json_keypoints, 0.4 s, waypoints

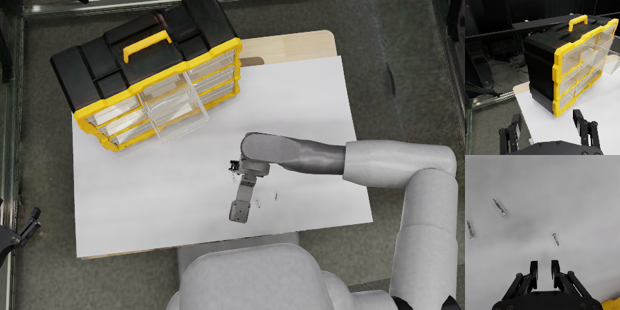R 328 -25 53, 5 8 -100, 28 96 9, 19. L 257 437 321, 90 -35 -26, -36 -93 1, 72. Camera 131 27 1132, 22 -2 -97, -11 -99 0
{"right": {"points": [321.8, -34.7, 172.7, 322.2, -43.4, 51.5, 332.9, -6.5, 55.0]}, "left": {"points": [148.6, 478.8, 351.3, 240.2, 393.9, 321.0, 273.3, 480.1, 320.1]}}

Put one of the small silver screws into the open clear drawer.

{"right": {"points": [326.7, 3.9, 167.4, 328.7, -14.0, 47.2, 326.8, 23.7, 47.5]}}
